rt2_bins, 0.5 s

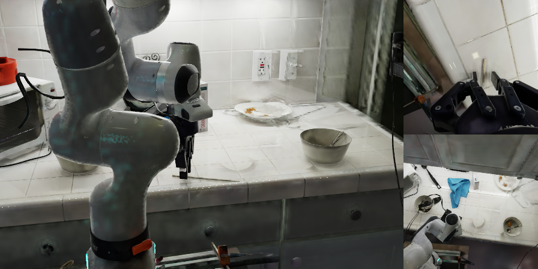R 269 -196 19, 0 0 -100, 91 -42 0, 36. Camera -853 45 572, 90 -23 -36, -25 -97 -1

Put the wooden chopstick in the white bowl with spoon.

0 128 128 124 128 129 128 255
